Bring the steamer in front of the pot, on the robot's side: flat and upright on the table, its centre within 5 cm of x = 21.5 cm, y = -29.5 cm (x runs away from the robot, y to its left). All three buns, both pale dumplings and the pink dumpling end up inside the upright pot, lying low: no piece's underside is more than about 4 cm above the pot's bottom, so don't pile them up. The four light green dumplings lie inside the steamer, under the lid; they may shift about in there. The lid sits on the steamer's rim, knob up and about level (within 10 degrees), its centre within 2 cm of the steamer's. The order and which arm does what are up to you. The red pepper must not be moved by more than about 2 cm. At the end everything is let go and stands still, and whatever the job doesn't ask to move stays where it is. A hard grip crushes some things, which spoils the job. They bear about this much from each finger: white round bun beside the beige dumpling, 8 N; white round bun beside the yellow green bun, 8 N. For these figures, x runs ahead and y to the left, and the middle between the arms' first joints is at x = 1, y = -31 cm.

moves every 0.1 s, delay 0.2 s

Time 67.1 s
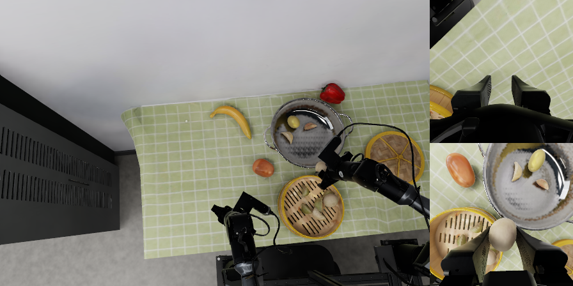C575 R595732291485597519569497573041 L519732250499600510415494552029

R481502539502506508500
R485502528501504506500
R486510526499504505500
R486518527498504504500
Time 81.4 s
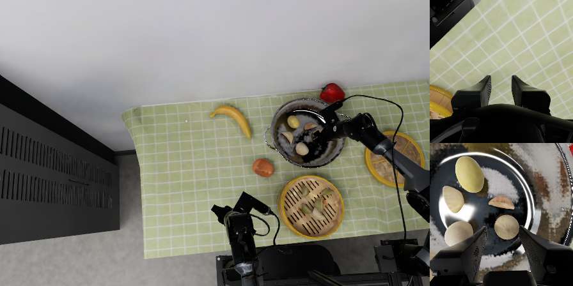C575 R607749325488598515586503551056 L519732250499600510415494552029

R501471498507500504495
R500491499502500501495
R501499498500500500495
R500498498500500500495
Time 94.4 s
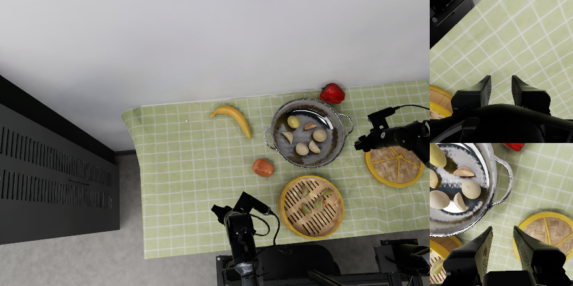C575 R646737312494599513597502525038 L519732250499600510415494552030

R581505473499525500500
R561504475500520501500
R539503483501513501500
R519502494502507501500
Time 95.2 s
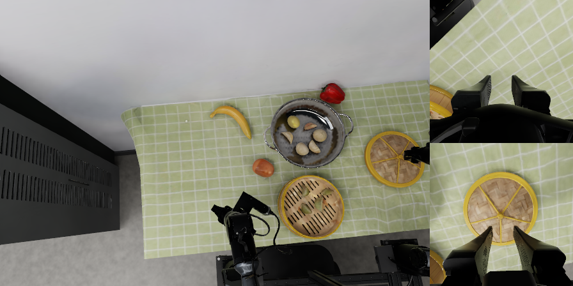C575 R680738300499599510599502489038 L519732250499600510415494552030

R501500504
R501500503
hold
hold
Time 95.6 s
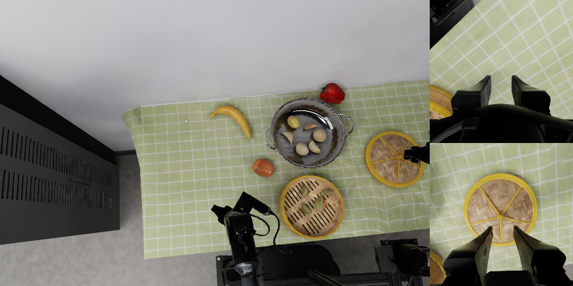C575 R680738301499599512599502489038 L519732250499600510415494552030

hold
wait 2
R498513503
R496525506500499500500
R497533507
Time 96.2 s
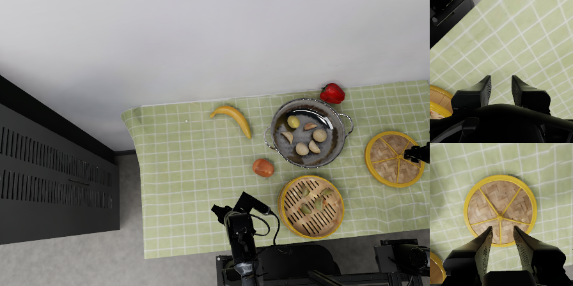C575 R681738301499599512599502489038 L519732250499600510415494552030

R497536507
R498528505
R497522504
R497513503
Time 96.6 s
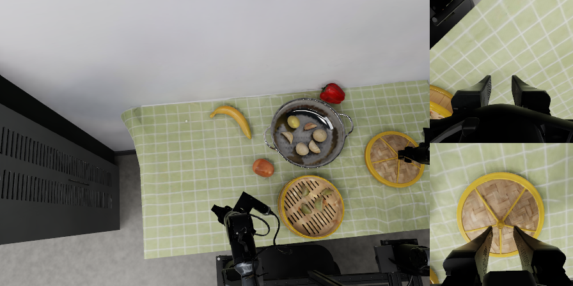C575 R681749303499599512599503490038 L519732250499600510415494552030

R497508502
R497505500
R498504500
R498504499
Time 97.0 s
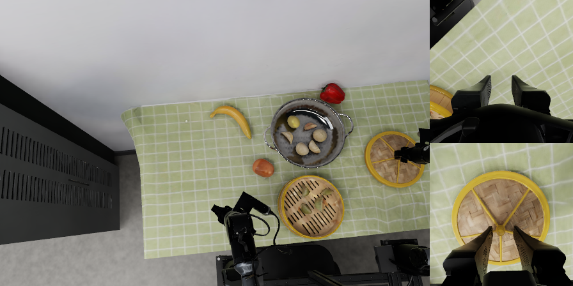C575 R681751304499599513599503490038 L519732250499600510415494552030

R497504499
R498503499499500500462
R499502500500500500462
R500501500500500500477
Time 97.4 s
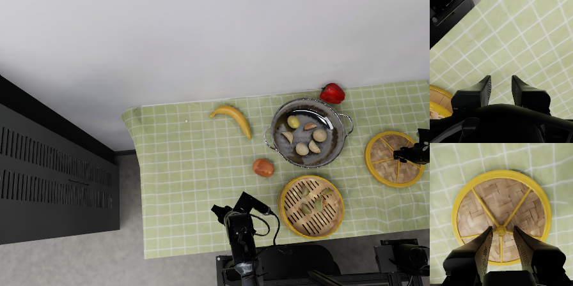C575 R680752304498599512599503490024 L519732250499600510415494552030

R500500500500500500488
R500500500500500500488
R500500500500500500488
R500486500
R500472500
R500458500
R500447500
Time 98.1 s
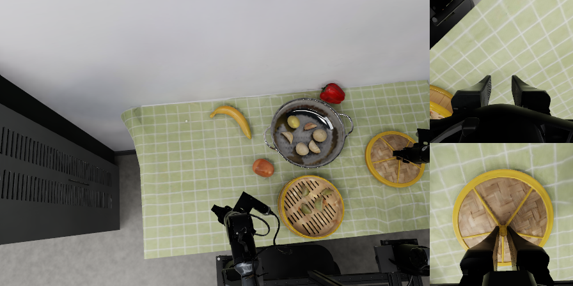C575 R680751304498599512599503490014 L519732250499600510415494552030

R500460500
R500476499
R500489499
R500492500
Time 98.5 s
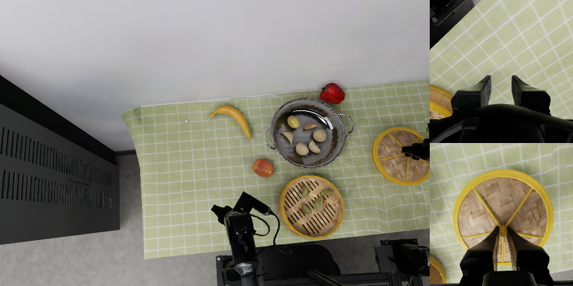C575 R680739304499599512599503489014 L519732250499600510415494552030

R499492500
R499492500
R499493501
R500495501
R500497500
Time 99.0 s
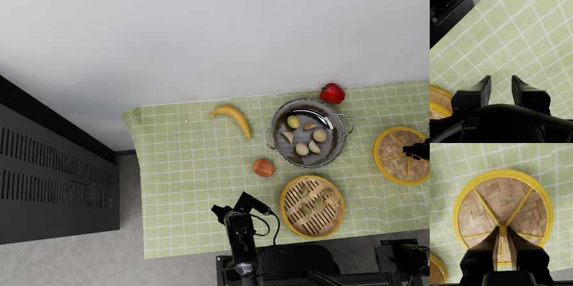C575 R680738304499599512599502490014 L519732250499600510415494552030

hold
hold
hold
hold
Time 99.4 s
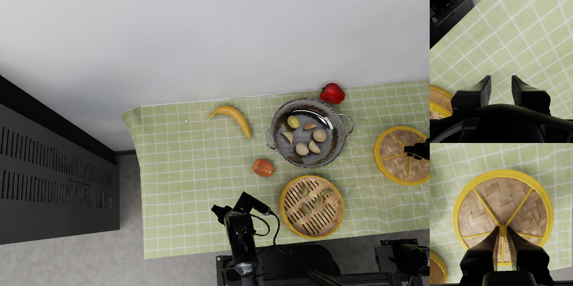C575 R680737304499599512599503490014 L519732250499600510415494552030

R487496494500495500490
R474492487500490500490
R475493486499490500490
R471495482499489500490
R468495480498487500490
R463494477498485500490
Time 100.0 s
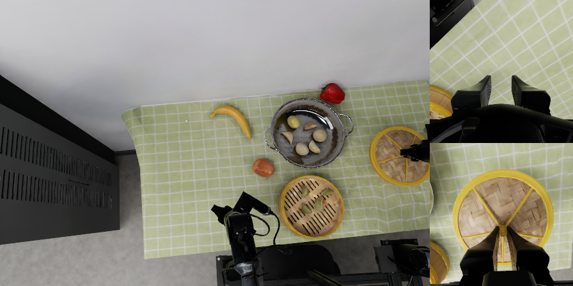C575 R673734301497599513600503500014 L519732250499600510415494552030

R472496483499488500490
R472497482499489500490
R468497480499488500490
R463496477498486499490
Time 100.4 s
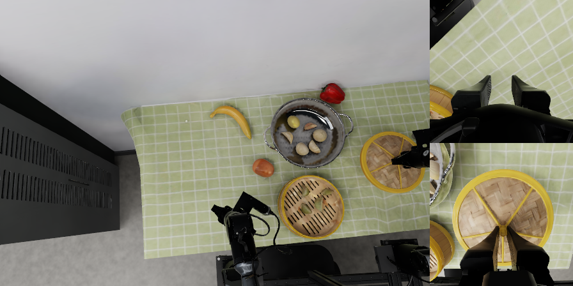C575 R662731296495599513599503515014 L519732250499600510415494552030

R472498482498489499490
R473499482499489499490
R470500481499489499490
R465499478499487499490
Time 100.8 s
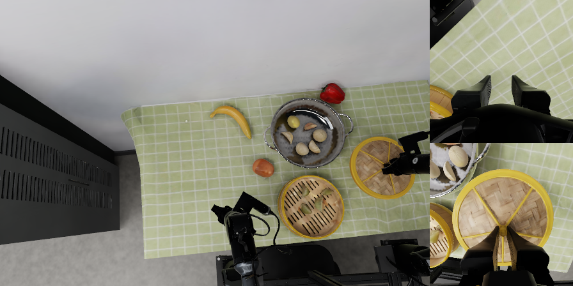C575 R651729290493599512595503530014 L519732250499600510415494552030

R474500482499490499490
R474501482499490499490
R471501481499489499490
R466501479499487499490
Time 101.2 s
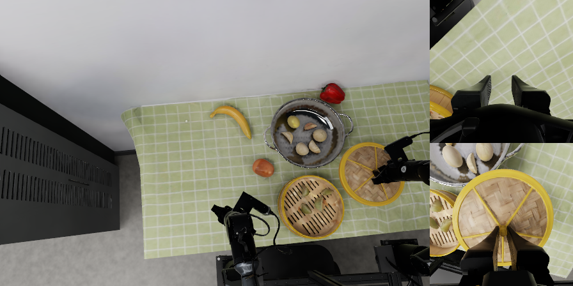C575 R639728285491599511590504543014 L519732250499600510415494552030

R474501484499490498490
R473501485500490499490
R470502484500489499490
R465503482500487498490
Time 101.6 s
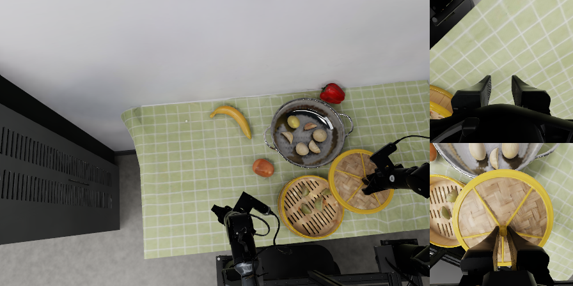C575 R629727278489599508583504555014 L519732250499600510415494552030

R473504487500490498490
R473504487500490498490
R470504485500489498490
R464504483501487498490
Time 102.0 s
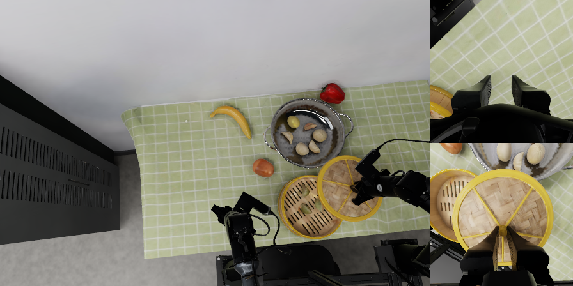C575 R618727272488599507574505567014 L519732250499600510415494552030

R473504487501490498490
R473504487500490498490
R470504486500489498490
R464504483501486498490
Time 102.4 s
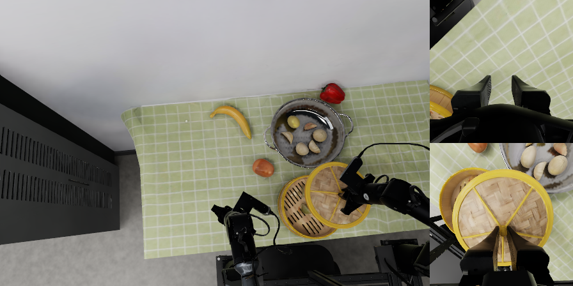C575 R607727267487599505565504576014 L519732250499600510415494552030

R473505487501490498490
R475506488501489498490
R474507488501488498490
R480510491501491498490
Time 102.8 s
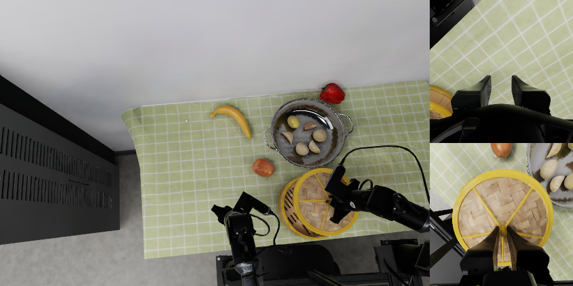C575 R597727261486599504554505584014 L519732250499600510415494552030

R487514494501494498490
R495516499
R496517502
R498517502
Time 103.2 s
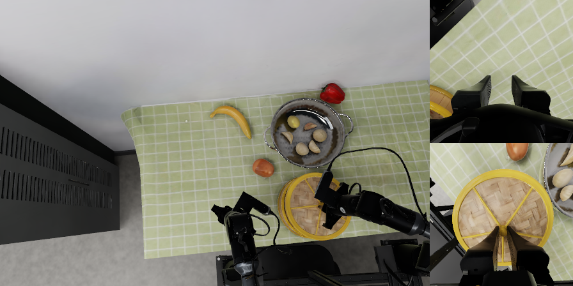C575 R591730258487599502548504588014 L519732250499600510415494552030

R499517502
R499516503
R499515503
R500513503
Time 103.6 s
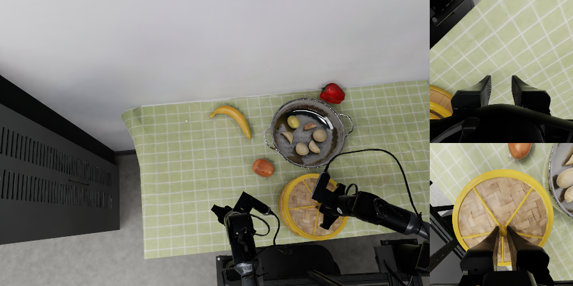C575 R591733258487599502547504588014 L519732250499600510415494552030

R500510503
R500508503
R500507503
R500507502501500499524
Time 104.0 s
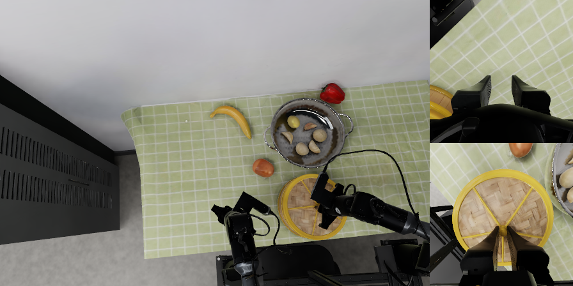C575 R591735258487599502547504588014 L519732250499600510415494552030

R501507503501500499524
R501505502501500499518
R501504501
R501503500
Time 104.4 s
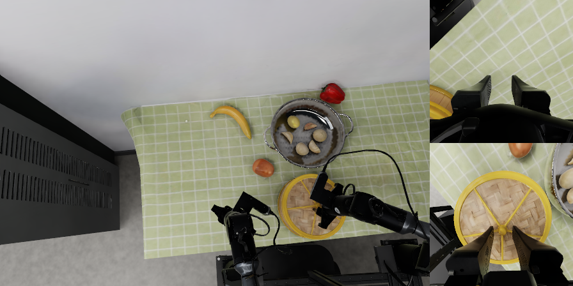C575 R591736259487599503547503588036 L519732250499600510415494552030

hold
hold
R502487498
R505474497
